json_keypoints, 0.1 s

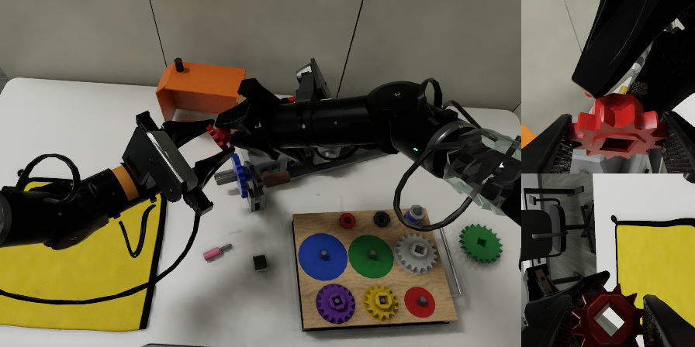R 342 7 257, 21 87 -45, -4 -45 -89, 37. L 330 29 245, 66 -74 -14, -75 -63 -21, 45. Camera 6 -54 708, 51 3 -86, 6 -100 0
{"right": {"points": [316.2, -97.1, 310.1, 342.8, 20.1, 282.4, 340.5, -5.6, 231.0]}, "left": {"points": [250.3, 117.4, 262.4, 305.5, 8.6, 238.3, 354.0, 49.6, 251.8]}}

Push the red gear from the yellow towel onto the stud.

{"right": {"points": [311.7, -118.3, 320.3, 338.6, -1.0, 292.6, 336.1, -27.3, 240.4]}, "left": {"points": [244.6, 123.9, 262.9, 316.6, 29.3, 243.6, 331.5, 41.9, 247.8]}}
